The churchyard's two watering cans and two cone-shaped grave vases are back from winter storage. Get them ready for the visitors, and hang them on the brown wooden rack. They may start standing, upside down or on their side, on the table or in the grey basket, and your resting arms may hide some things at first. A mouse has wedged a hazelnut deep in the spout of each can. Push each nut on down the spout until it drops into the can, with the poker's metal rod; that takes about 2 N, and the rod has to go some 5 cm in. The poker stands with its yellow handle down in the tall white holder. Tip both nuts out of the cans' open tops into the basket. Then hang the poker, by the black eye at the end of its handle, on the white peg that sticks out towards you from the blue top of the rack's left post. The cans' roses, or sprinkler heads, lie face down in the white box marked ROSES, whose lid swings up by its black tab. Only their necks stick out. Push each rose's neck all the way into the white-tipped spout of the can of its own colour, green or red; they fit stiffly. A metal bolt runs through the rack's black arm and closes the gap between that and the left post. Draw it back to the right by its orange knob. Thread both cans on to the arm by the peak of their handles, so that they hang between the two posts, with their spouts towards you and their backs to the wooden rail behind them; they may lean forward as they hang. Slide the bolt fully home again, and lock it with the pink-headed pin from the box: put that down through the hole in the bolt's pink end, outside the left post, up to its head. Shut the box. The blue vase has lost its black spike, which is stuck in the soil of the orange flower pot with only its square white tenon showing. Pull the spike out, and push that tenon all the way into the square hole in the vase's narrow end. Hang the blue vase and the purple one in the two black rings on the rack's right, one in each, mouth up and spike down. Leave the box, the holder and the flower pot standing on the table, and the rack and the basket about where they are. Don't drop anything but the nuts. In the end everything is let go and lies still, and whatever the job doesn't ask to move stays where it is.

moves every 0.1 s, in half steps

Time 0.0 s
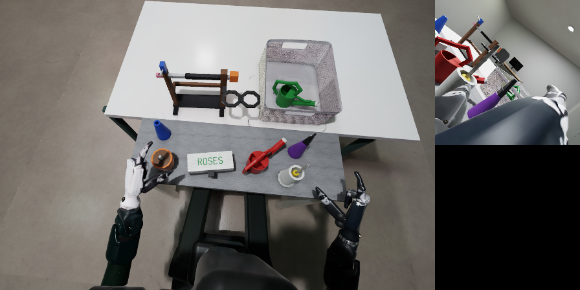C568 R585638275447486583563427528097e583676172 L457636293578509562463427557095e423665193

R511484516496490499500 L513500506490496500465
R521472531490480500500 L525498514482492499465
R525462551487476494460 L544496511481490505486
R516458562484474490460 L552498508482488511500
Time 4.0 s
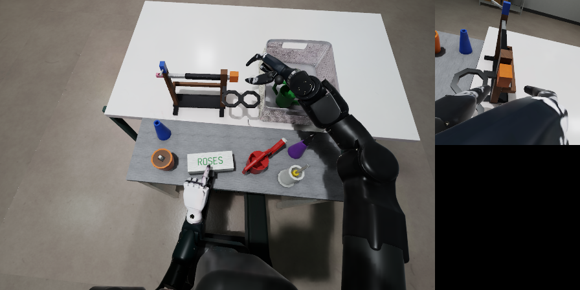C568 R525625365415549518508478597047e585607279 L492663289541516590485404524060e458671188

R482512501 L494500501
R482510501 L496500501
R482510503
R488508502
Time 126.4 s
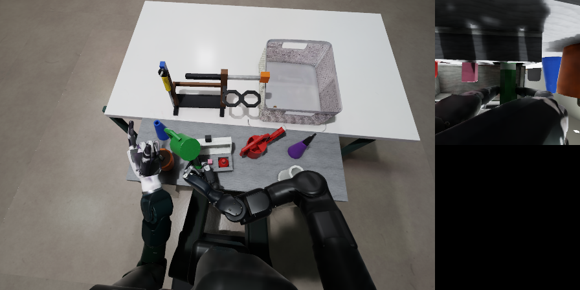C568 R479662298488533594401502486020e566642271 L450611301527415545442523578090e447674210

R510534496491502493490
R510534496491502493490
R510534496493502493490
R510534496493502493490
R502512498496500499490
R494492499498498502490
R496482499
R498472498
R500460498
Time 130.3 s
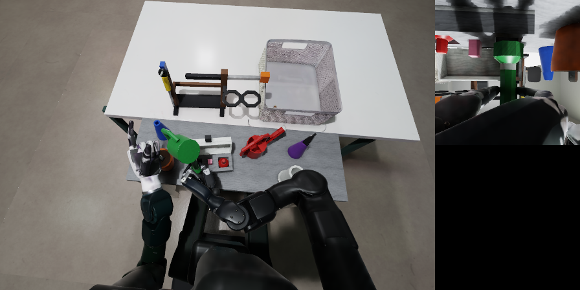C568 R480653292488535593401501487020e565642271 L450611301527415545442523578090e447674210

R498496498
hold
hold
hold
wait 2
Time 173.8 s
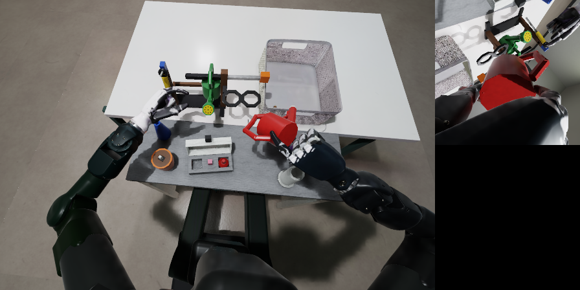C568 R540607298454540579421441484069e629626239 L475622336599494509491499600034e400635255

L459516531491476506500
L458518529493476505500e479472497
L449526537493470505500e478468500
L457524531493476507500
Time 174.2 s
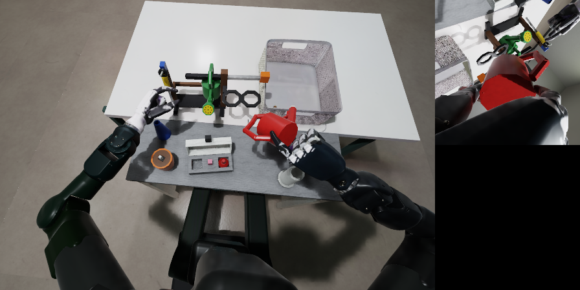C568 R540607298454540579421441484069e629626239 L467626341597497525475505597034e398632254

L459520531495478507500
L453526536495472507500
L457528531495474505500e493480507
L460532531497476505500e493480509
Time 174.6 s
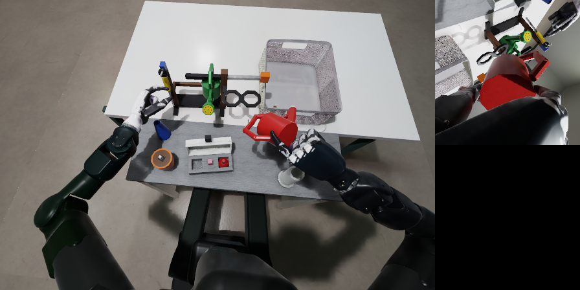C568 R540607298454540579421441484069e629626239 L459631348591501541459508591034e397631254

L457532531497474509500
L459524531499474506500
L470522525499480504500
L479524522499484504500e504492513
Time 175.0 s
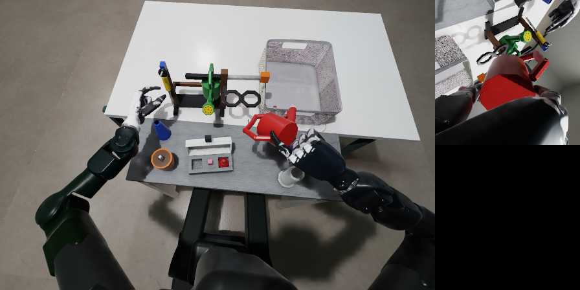C568 R540607298454540579421441484069e629626239 L450638353582506557443507582034e398631255

L481520519499486504500e503486516
L486510514501490504500
L493500517502492502500
L505500515
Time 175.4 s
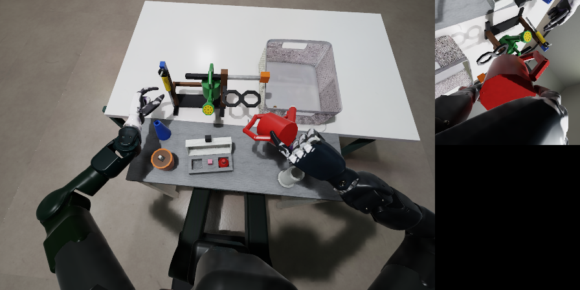C568 R540607298454540579421441484069e629626239 L448641356578508562438507578034e399630257

L512500514e508488521
L510498514502498500500e506484521
L509496515500496502500
L505494517
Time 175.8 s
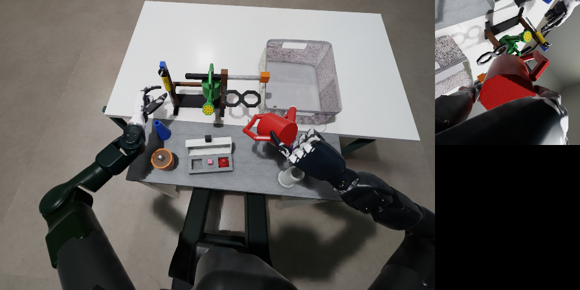C568 R540607298454540579421441484069e629626239 L450641359577507563437507577034e400629260

L506494511
L505498505
hold
hold
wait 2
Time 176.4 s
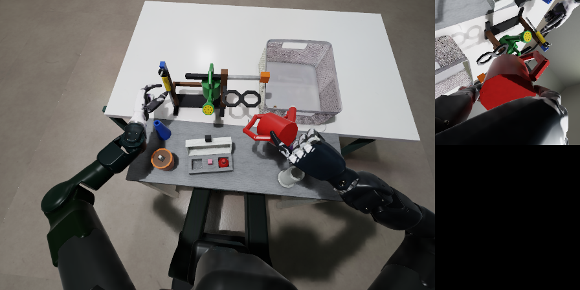C568 R540607298454540579421441484069e629626239 L450641360577507563436506577034e401629261

hold
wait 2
L509502505
L516504510502502500500
L518504511
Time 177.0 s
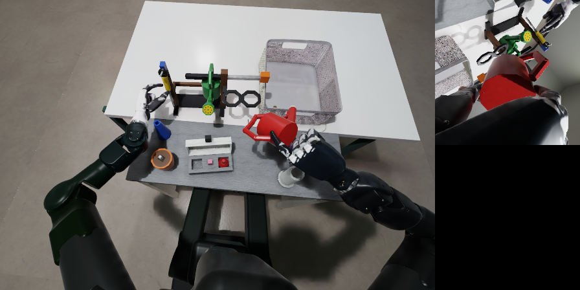C568 R540607298454540579421441484069e629626239 L451642361577508564436506577034e402630262

L516502510
L518498509
L518498509
L518498509502502502500e507488517
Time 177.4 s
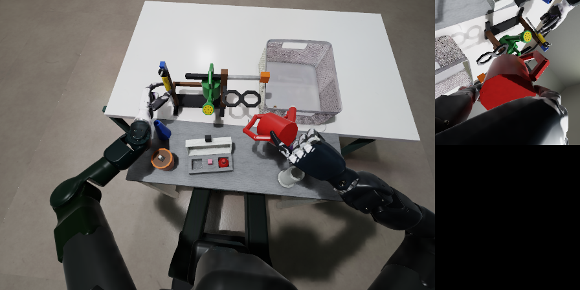C568 R540607298454540579421441484069e629626239 L454643363577508564436506577034e404630264

L514498510e507486515
L511496506502504502462
L508494501502504500462
L512494496502504498486
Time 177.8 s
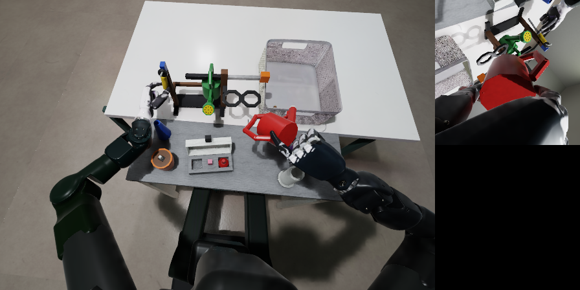C568 R540607298454540579421441484069e629626239 L453643364576509564435505576017e405629266

L513496496502504498488
L513494496502504498488
L512494496502504498488
L513494496
L513494496
L513496496
L512496496
L513494496
L513494496
L512496496
L512496496
L513494496
L513496496
L513494496
L512494496
L513496496
L513496496
L513494496
L513494496
L512496496
L512494496
L513496496
L513496496
L513494496
L513494496
L512496496
L512496496
L513496496
L511484482
L511476468
L510472448502506498490
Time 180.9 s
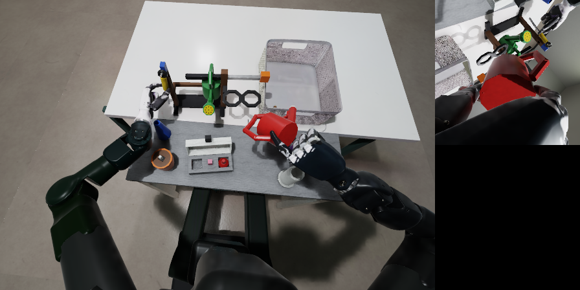C568 R540607298454540579421441484069e629626239 L455641360577508564436505577017e403628264

L504472437
R502498500498498511490 L502466437503506491490
R504496499495496521490 L507462442504508485490
R506498499491494532490 L514460447504510475490e475488474
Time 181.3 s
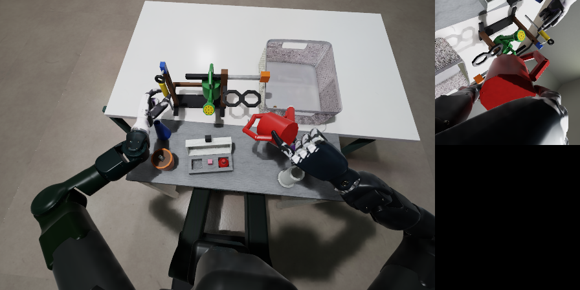C568 R540605297448537577427434482069e629628238 L458634349581500559441509580017e398626259

R508502499488492536490 L522454450505512467490e480494475
R506504501490496524490 L511470470503508479490
R507506503490496524490 L515470469503510479490
R506500499489492532490 L520458460503514471490
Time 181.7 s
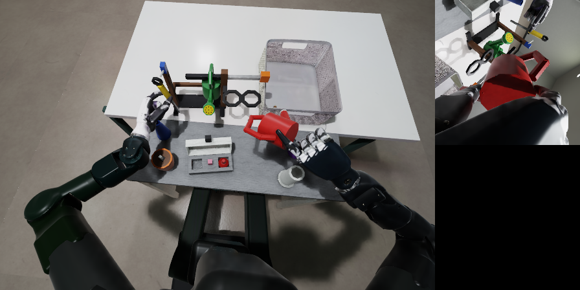C568 R540605297437531572442420483069e628634235 L462627342583485553449518584017e395626256

R504502501492496524490 L517466469505510479490
R504508501492496524490 L515468469504510477490
R506502499491494534490 L522458460505512469490
R506504501492496526490 L519468466502510477490
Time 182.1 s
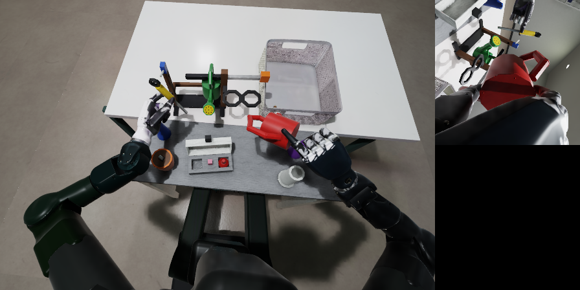C568 R541605297430522568458410485069e626640233 L466620336583470547459523588017e395628254

R504508501490496524490 L521470466502510477490
R504502499489492532490 L524458460505514469490e511538482
R504502499492494526490e478540489 L521468468504512477490e514538484
R504508499492496526490e474544488 L519472468502510475490
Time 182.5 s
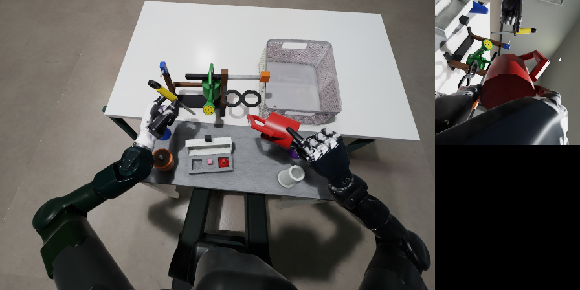C568 R542604297425514564473404489069e623645231 L470613330581457540469526591017e396632252

R501506496489492532490 L524464462503512469490
R497508494492492524490 L519468468504510477490
R499508496492492524490 L521468466504512475490
R501504496491490532490 L524456460503514469490e535552488
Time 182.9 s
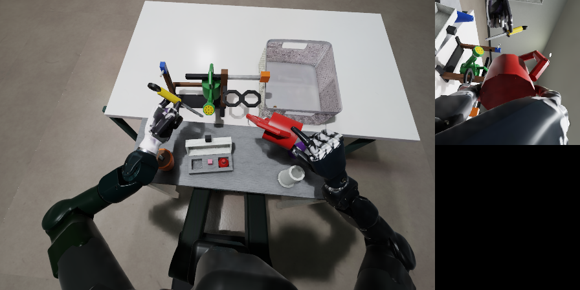C568 R544604297420502560493400494069e618652230 L475606324574442533481530594017e399637251

R499504496494492523490 L519466468504510477490e534550486
R497508494492492524490 L519468466504510473490
R501506492491490532490 L524460460503512467490
R499506492494492523490 L519466468504510475490
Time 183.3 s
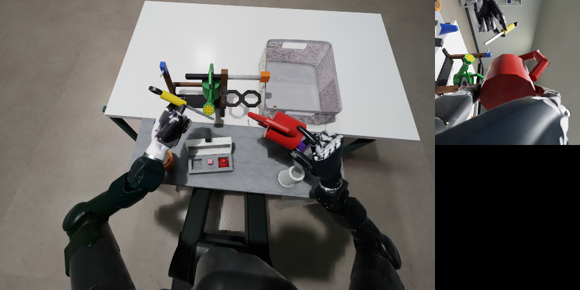C568 R545605297419490558511401499069e613658228 L480600317565429526494530595017e406646250

R497508492494492523490 L517468471504510477490e544542495
R499504492491488532490 L519460466503512471490e556550495
R496506490490486540490 L526460459503514469490
R494508489490486540490 L526468463504510473490
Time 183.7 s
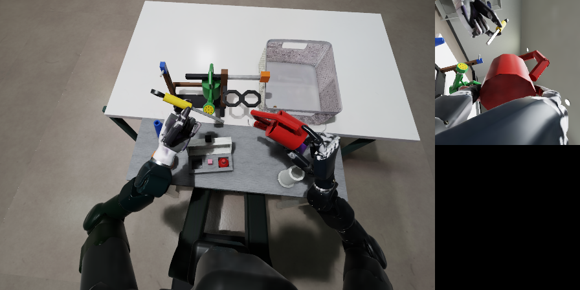C568 R546606297420476555533406507069e607664226 L484593311555419521506529596017e415653250

R494508487490486540490 L528486475503506483490
R496506487492486540490 L535498480502504488490
R496506487492486540490 L522502488501502494490e545530493
R498508486492486540490 L507498495e529520491
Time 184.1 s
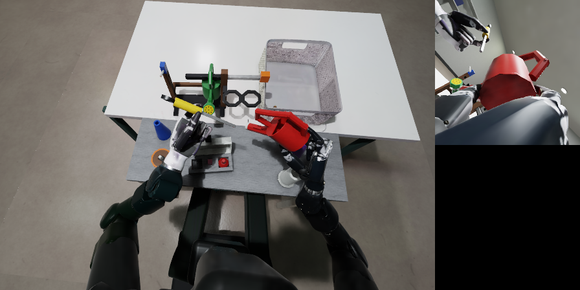C568 R547607296425460553555418516069e598671223 L490593308550416519511528595017e423658250

R498506486492486540490 L496496499
R498506486493486542490 L495498497
R498506486493486542490e436532478 L497498496
R498506486493486542490 L497498496
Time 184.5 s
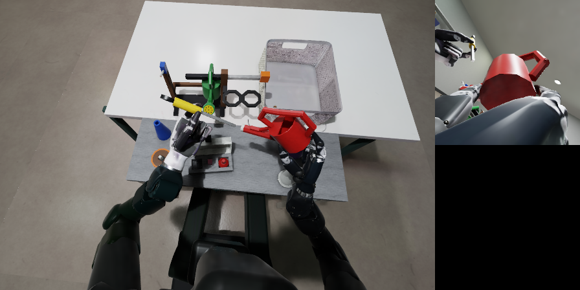C568 R548609296434445551573437526069e588676220 L489593308550415519511528595017e424659249

R498506486493486542490 L498498498
R499504484493488542490 L498498498
R499504484495488541490 L496498499
R499504484495488543490 L496498499
